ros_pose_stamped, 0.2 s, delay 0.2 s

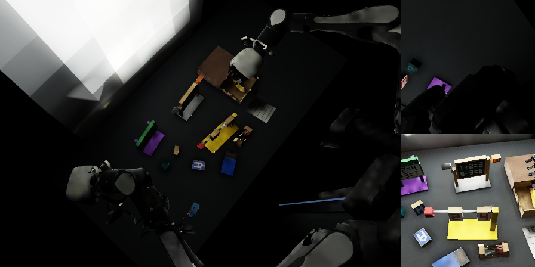R 456 -182 73, -35 4 -94, 13 99 -1, 27, tips -48 -98 66, -48 -45 70, -30 -74 2, -42 -74 -12, -52 -71 -29. L 520 443 206, 14 -14 -98, 70 71 0, 57, tips 8 -111 80, 9 -28 81, 18 -73 14, 36 -72 6, 55 -70 -2. Camera 239 317 1011, 19 -21 -96, -76 -65 0
right_pose: {position: {x: 0.4556, y: -0.1817, z: 0.0734}, orientation: {x: -0.063, y: -0.982, z: -0.008, w: 0.177}}
right_gripper: {position: 0.0274}
right_thumb: {thumb_x: -0.0482, thumb_y: -0.0984, thumb_z: 0.0655}
right_index: {index_x: -0.0481, index_y: -0.0452, index_z: 0.0702}
right_middle: {middle_x: -0.0299, middle_y: -0.0744, middle_z: 0.0022}
right_ring: {ring_x: -0.0416, ring_y: -0.0736, ring_z: -0.0115}
right_little: {little_x: -0.0522, little_y: -0.0713, little_z: -0.0294}
left_pose: {position: {x: 0.5198, y: 0.4427, z: 0.2063}, orientation: {x: 0.376, y: 0.921, z: -0.040, w: 0.094}}
left_gripper: {position: 0.0575}
left_thumb: {thumb_x: 0.0081, thumb_y: -0.1108, thumb_z: 0.0798}
left_index: {index_x: 0.0092, index_y: -0.0279, index_z: 0.0815}
left_middle: {middle_x: 0.0184, middle_y: -0.0730, middle_z: 0.0145}
left_ring: {ring_x: 0.0364, ring_y: -0.0723, ring_z: 0.0056}
left_little: {little_x: 0.0553, little_y: -0.0704, little_z: -0.0018}

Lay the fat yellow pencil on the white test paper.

right_pose: {position: {x: 0.4563, y: -0.1683, z: 0.0556}, orientation: {x: -0.062, y: -0.982, z: -0.007, w: 0.176}}
right_gripper: {position: 0.0375}
right_thumb: {thumb_x: -0.0482, thumb_y: -0.0987, thumb_z: 0.0656}
right_index: {index_x: -0.0481, index_y: -0.0444, index_z: 0.0705}
left_pose: {position: {x: 0.5198, y: 0.4425, z: 0.2063}, orientation: {x: 0.375, y: 0.921, z: -0.040, w: 0.094}}
left_gripper: {position: 0.0639}
left_thumb: {thumb_x: 0.0081, thumb_y: -0.1105, thumb_z: 0.0798}
left_index: {index_x: 0.0092, index_y: -0.0280, index_z: 0.0814}
